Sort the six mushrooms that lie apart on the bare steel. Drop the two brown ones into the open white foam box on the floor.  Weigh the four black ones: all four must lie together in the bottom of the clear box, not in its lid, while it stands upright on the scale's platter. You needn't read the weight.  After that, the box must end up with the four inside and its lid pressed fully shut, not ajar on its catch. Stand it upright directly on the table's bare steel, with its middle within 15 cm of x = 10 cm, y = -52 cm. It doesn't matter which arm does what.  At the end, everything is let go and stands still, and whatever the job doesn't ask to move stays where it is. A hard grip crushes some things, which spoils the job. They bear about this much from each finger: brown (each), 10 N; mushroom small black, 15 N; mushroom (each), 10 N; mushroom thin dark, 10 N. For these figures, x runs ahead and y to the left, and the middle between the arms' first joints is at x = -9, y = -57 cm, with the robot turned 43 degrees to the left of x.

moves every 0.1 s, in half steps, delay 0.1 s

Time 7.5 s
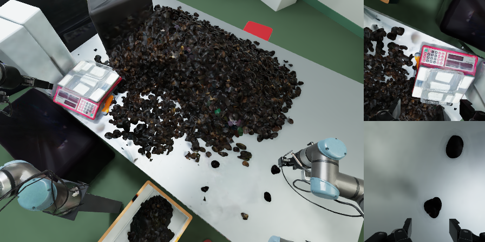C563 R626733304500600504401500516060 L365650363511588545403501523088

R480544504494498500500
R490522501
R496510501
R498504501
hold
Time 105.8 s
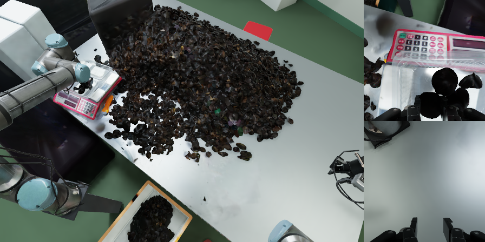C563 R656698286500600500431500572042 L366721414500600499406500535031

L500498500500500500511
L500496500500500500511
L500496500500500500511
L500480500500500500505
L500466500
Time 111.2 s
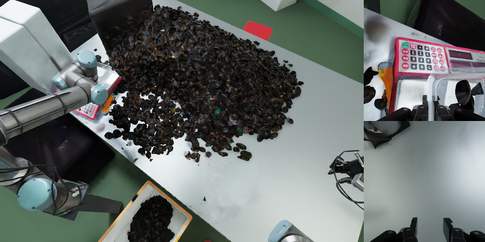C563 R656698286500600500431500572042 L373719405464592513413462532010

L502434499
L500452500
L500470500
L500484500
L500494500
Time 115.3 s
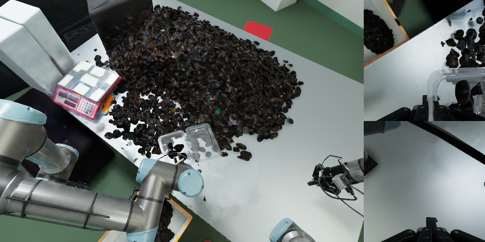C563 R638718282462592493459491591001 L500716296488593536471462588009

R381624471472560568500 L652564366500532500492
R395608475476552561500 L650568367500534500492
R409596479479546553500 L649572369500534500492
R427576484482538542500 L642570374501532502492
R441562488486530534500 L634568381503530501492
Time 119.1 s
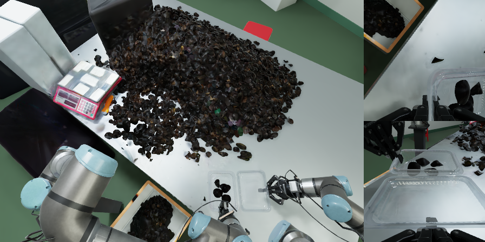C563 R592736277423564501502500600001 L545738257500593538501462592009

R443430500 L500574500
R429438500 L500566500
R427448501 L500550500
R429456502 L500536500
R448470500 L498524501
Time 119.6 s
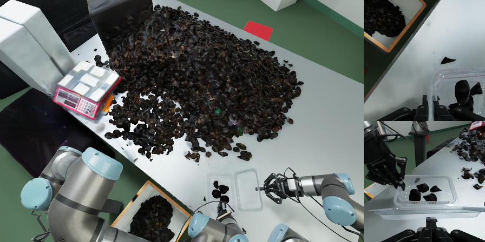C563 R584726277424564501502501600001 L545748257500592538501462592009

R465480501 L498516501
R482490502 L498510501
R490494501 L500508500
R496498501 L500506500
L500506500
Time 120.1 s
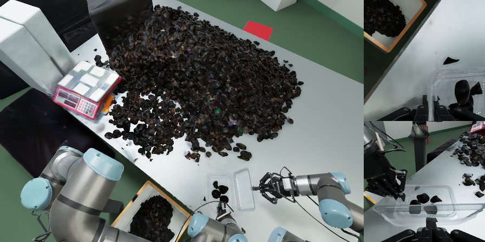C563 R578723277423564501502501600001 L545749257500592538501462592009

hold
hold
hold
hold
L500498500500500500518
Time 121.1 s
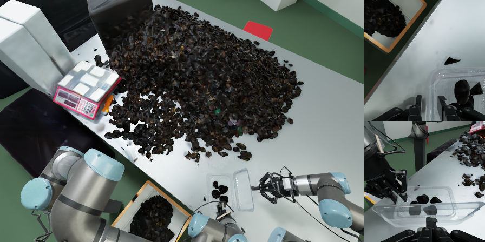C563 R578723277423564502502500600001 L545750257500592538501462592027

L500434473
L500406460
R483494499 L468384460
R465490501 L435368462
R431484501 L391370477
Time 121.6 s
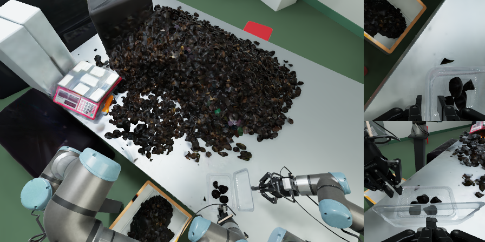C563 R578723277423564501502501600001 L544740253500592538501462592027

R402482503 L356378490
R379492502 L332388500
R363502500 L319394506
R361524499 L328406508
R361542499 L339416510
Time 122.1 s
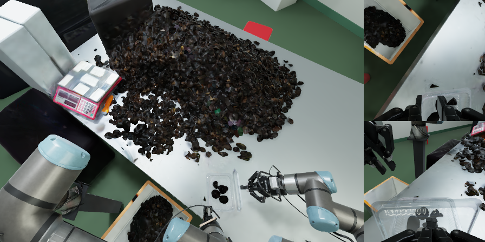C563 R564721278424565502502500600001 L523722251500592538501462592027

R379550497499500485500 L368432509
R400552497501500470500 L393446508
R421548496500500443500 L428464505
R439544499500500422500 L454478502
R451540503501500407500 L475488500
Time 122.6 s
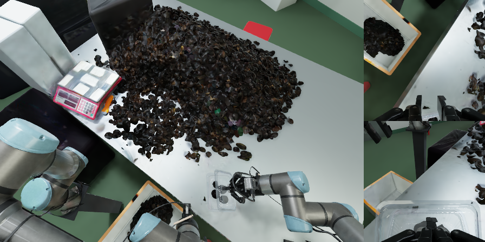C563 R547729277432573500502501600001 L504712253500592538501462592027

R458536505501500399500 L487494500
R466534505501502401500 L494498500
R470532506503502406500
R478528503502500422500
R482524502502500436500 L504502499
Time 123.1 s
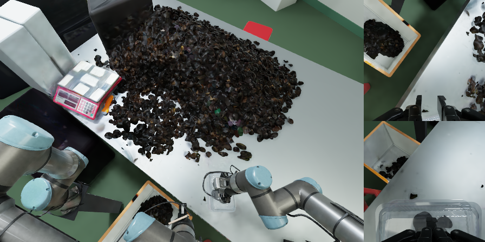C563 R541735277476597499502502600001 L501711253500592538501462592027

R488522502502500455500 L506502498
R492522501501500472500 L506502498
R494524500501500483500 L506502498
R496524499501500491500 L504502501
R497526499
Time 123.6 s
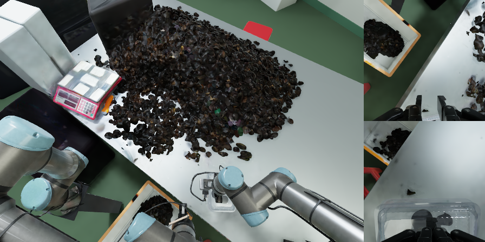C563 R540739278499600500502500600001 L502711253500592538501462592027

R498526501
R498520501
R499516498
R499510498
R499506498
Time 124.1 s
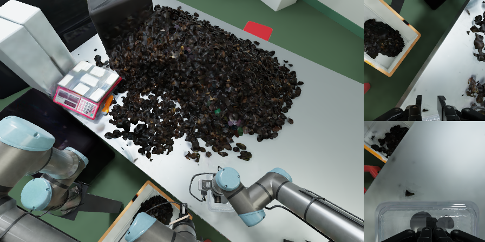C563 R540742278500600500502500600001 L502711253500592538501462592027

hold
hold
hold
R500484500500500500540
R500468500500500500540
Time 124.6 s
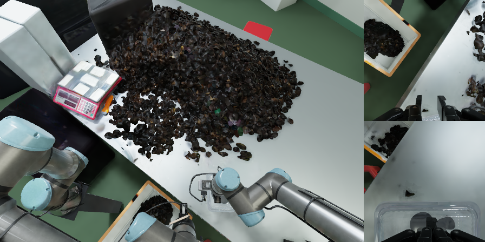C563 R540743278500600500502500600001 L502711253500592538501462592027

R510440499498500501540
R520414502500500500540
R561406501500500500538
R599404501501500502525
R639410499501500502511
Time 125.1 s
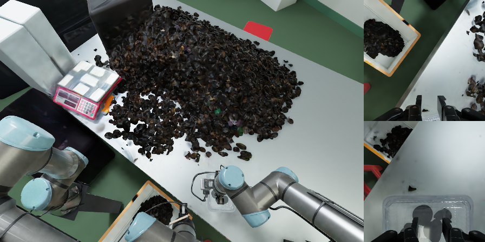C563 R543734277501600500502500600040 L502711253500592538501462592027

R664418495500500500509
R677424495
R681428494
R668436493
R654444494
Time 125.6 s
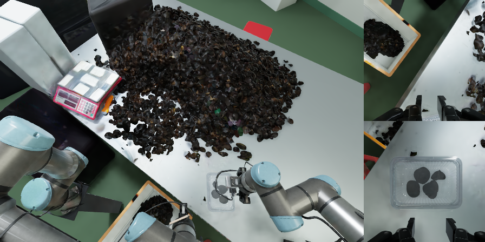C563 R566722278500600500502500600050 L502711253500592538501462592027

R627454494
R604462496
R570474496
R543484496
R522492497
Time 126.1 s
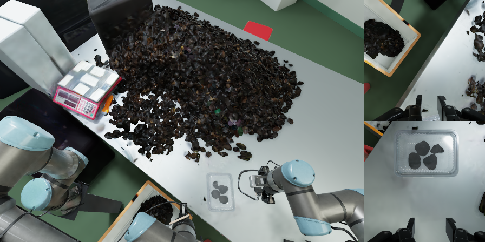C563 R584715277500600500502500600050 L502711253500592538501462592027

R510496497
R504498499
hold
hold
hold
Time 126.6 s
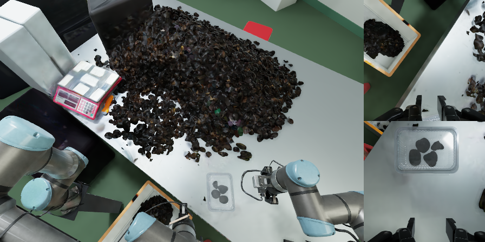C563 R586715277500600500502500600050 L502711253500592538501462592027

hold
hold
hold
hold
hold
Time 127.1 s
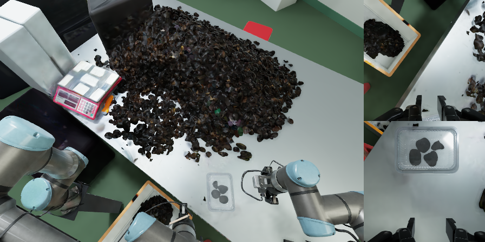C563 R586715277500600500502500600050 L502711253500592538501462592027

hold
hold
hold
hold
hold
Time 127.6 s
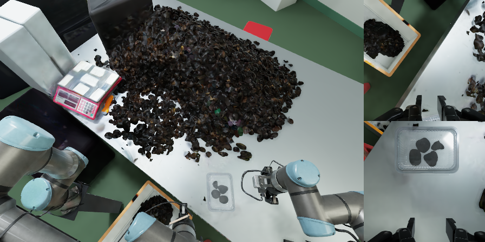C563 R586715277500600500502500600050 L502711253500592538501462592027

done
